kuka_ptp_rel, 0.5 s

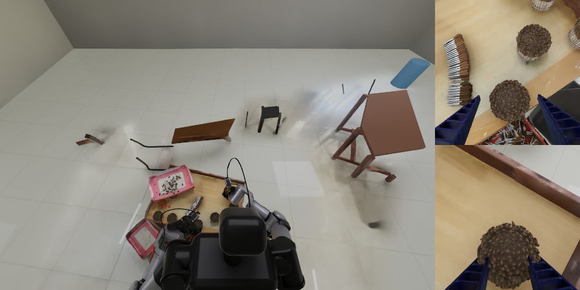R joints -46 -21 43 -84 -24 71 -55, 474 -39 62, 48 17 -86, 33 -94 0, 48. L joints 25 38 -5 -136 45 59 117, 242 190 87, 44 -44 -79, -71 -71 0, 88. Camera -54 62 1333, 62 -1 -79, -1 -100 1

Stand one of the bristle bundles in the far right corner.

R: PTP_REL {A1 -1.01, A2 1.06, A3 -0.82, A4 2.38, A5 1.49, A6 0.14, A7 2.22}
R: GRIP(36.7)
L: GRIP(87.5)
